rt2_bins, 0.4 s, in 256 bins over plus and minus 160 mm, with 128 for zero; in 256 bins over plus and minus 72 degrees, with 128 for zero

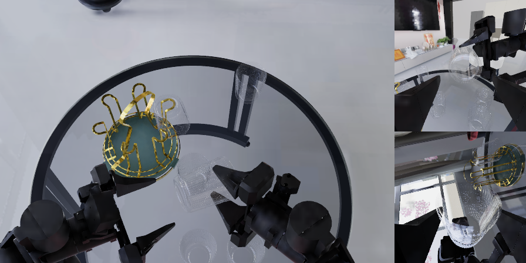R 155 -61 271, 63 77 -15, -24 1 -97, 72. L 111 39 280, 45 -89 -13, -89 -45 1, 82. Camera -107 -36 952, 47 2 -88, 4 -100 0

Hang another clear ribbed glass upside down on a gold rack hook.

0 127 128 131 127 128 128 96 129 128 129 128 128 129 13
